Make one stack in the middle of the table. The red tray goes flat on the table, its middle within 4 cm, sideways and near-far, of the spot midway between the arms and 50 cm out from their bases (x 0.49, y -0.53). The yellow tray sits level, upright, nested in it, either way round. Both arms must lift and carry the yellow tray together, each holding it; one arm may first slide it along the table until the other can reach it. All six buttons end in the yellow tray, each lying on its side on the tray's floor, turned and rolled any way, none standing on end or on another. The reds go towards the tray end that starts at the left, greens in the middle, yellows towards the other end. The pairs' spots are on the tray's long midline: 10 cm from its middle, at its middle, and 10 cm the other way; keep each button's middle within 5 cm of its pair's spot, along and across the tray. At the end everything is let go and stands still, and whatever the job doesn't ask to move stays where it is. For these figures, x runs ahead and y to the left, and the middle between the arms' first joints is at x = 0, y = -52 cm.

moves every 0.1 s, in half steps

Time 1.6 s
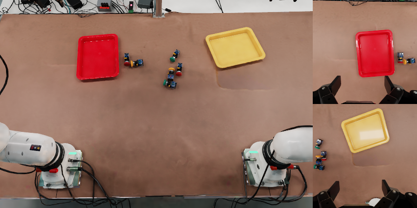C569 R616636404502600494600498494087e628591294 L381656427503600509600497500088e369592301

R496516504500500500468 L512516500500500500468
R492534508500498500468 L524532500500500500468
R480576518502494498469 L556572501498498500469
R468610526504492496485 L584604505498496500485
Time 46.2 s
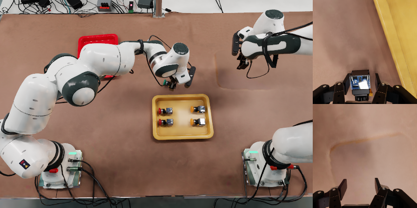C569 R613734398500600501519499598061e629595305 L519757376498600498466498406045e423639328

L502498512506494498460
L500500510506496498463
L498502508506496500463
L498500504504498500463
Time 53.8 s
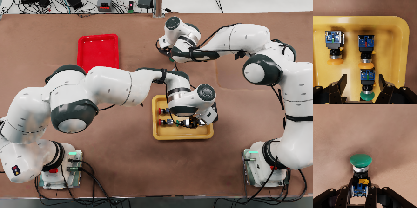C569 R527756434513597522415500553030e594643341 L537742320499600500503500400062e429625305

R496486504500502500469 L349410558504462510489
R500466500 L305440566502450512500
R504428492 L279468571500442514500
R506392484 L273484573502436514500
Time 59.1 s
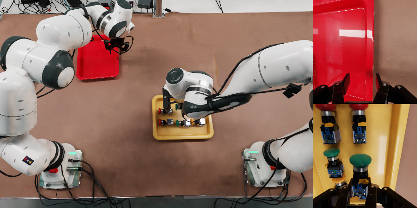C569 R535741335526597500498500600030e602599302 L431742426470595495595531508056e402624334

R494542504 L504562510
R492558506 L506578512
R494560510 L504572510
R496556512506500500490 L502556506
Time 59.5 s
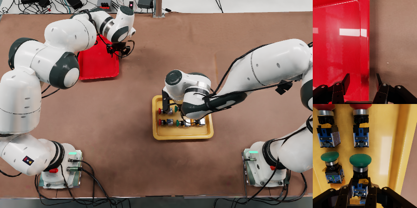C569 R534747335526597498498503600030e600602306 L431752426469595494595532508056e404629337

R496544512508502500490 L500532504
R496532512508502500490 L500510502
R496522510510500500490 L500498504
R498518510510500498490 L500496504
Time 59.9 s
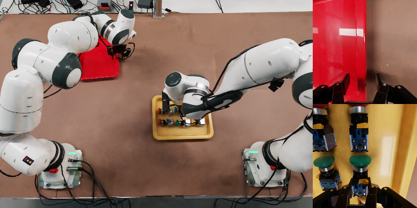C569 R534752335525597497498503600030e598605310 L431755426469595494594532508056e405631337

R498516510510500498490 L500496504
R500514508510500500490 L500496504
R500512510508500500526 L500496504504500496486
R500508510508500500526 L498496500504500496486
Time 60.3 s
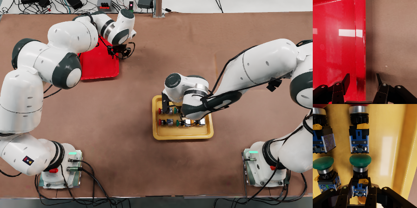C569 R534754335526597497498503600034e598605310 L431755427469595496595531508050e405631337

R500506510508500500526 L496496496502500498460
R500504510510500500519 L494498492500500498460
R500488510510500500507 L494496490500500500460
R502470506508500498500 L496496492500500500474
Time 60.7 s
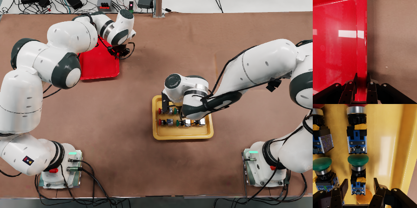C569 R534754335525597499498501600056e598605310 L431755427470595496595530508020e404630337

R502434504 L498496494500500500481
R506398504 L500496496498500500481
R516384506504502502500 L502478500500500500481
R528384506502500506500 L502458502
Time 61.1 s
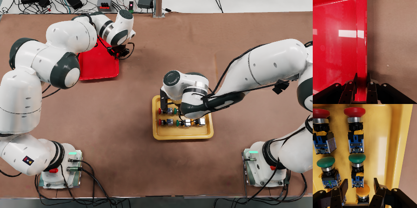C569 R531745337524597501499499600057e600602306 L431754427470595497595530508020e404629336

R566410529500498512500 L506424496
R607438549498498516500 L508396490
R641468572498498522500 L537394458496526502490
R657486588498498530500 L569402429496550502490
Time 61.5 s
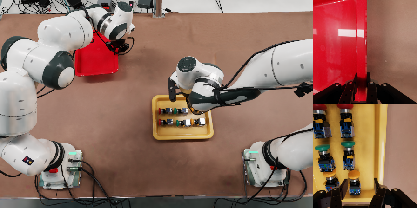C569 R541736346515599500499500600057e609595298 L433742426471596499596529505020e402623332

R659494588500498530500 L605432393496586502490
R651496580502498528500 L626458370496610504490
R619492557504498518500 L634482364496626502490
R586490535504498512500 L630496364496634502490
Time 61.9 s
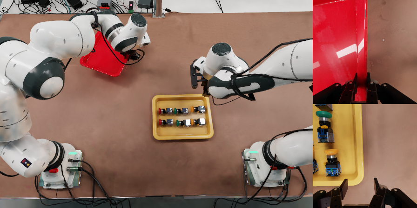C569 R561738360502600500499500600057e616592295 L453735409473595514584530456020e403612321

R548488511502498506500 L624502372496638502490
R524486498 L620502378498640502490
R514486490 L621504382498632502490
R512486490 L625504382500624502490
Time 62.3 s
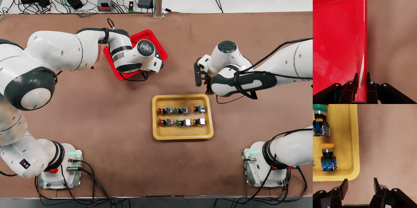C569 R564738362501600500499500600057e617592294 L473738389488596527536529411020e402606313

R512486490 L623508390500594502490
R512486490 L623510398502570502490
R514488490 L601508427502540502490
R512490492 L583508451502522500490
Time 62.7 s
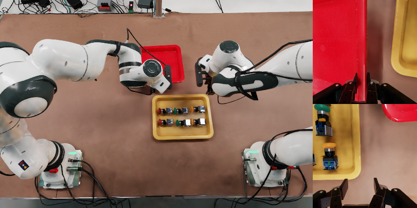C569 R564736361500600500498500600057e618591292 L488739371498596529503529405020e404605310

R510494496 L556508485500510500490
R504498498 L536510510
L526508524
R496504502 L524506528
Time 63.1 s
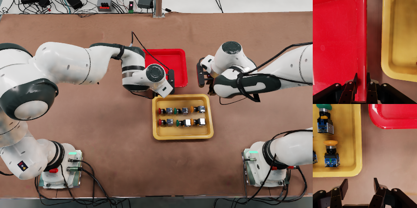C569 R566735360500600501498499600057e618591290 L491739367498596529501529404020e406606309

R496504504 L524506528
R496504504 L524504528
R496504502 L522504526
R494504502 L516502522
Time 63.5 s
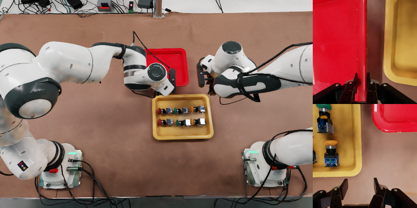C569 R566735360500600501498499600057e618591290 L493740369499596529501529404020e407607310

R494504502 L510498516
R494504502 L504496508
R496504502 L500494500
R496504502 L496494496
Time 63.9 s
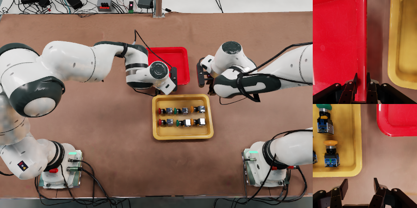C569 R566735360500600501498499600057e618591290 L494741371499596529501529404020e408608311

R496504502 L496494494
R496504504 L496494494
R496502504 L496494494
R498502504 L496494494
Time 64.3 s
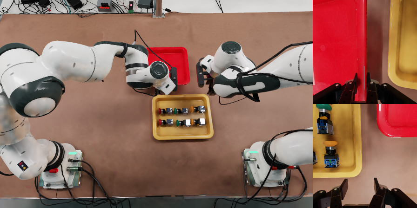C569 R565736360500600501498499600057e618591290 L494741371499596529501529404020e408608311

L496494494
L496494494
L496494494
L496496494
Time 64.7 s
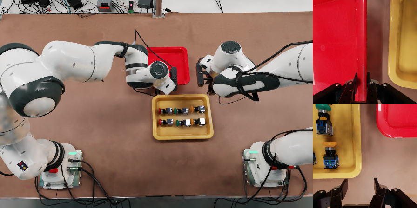C569 R565736361500600500498500600057e618591291 L494740372498596530501530404020e408608311

L496496494
L496498494
L498500496
hold
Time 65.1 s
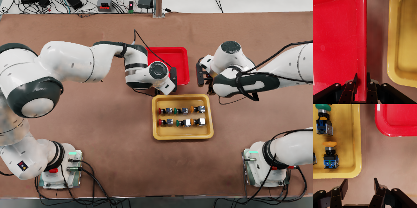C569 R565736361500600500498500600057e618591291 L494740371498595530500530404020e407608311

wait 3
L506514504
L510528508
L510550510
L512572512500502500490
L514576514
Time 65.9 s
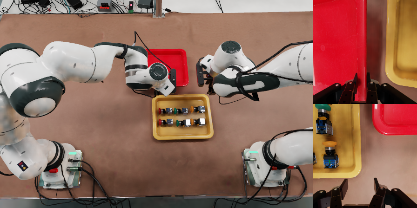C569 R565736361500600500498500600057e618591291 L493744370497596529499529404020e408609312

L520574516
L522560518
L524546520504498496490
L524536520504498494490
